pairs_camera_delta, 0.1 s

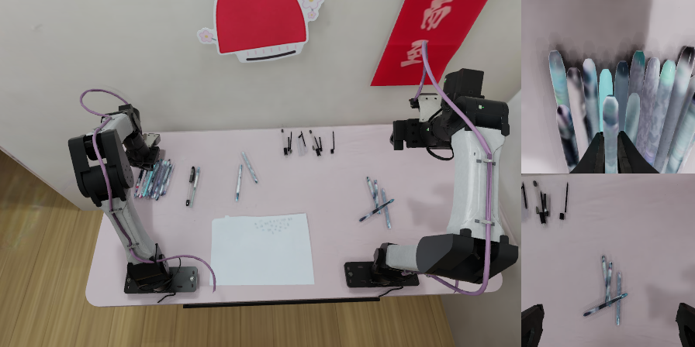R 380 -85 767, 1 5 100, 100 -1 -1, 90. L -379 -19 1043, 1 51 86, 99 9 -6, 8. Camera 934, -1 -48 -88

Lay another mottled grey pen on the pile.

R: position x=+0 y=+0 z=+0 | L: position x=-3 y=-2 z=+2 rotation rx=+0.6 ry=+0.7 rz=+0.0 grip=-3
